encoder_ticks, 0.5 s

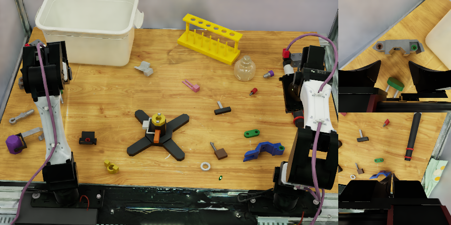R joints -11 59 50 -48 -11 -17, 239 -327 156, 56 9 -82, 17 -99 1, 0. L joints 10 114 57 18 -33 -21, 445 465 31, 54 65 -53, 75 -66 -3, 88. Camera -668 0 1199, 64 2 -77, 3 -100 0
1928,2719,2618,1498,1924,1849,0,2157,3349,2699,2255,1678,1803,88

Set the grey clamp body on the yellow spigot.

1928,2719,2618,1498,1924,1849,0,2167,3392,2729,2302,1689,1819,88
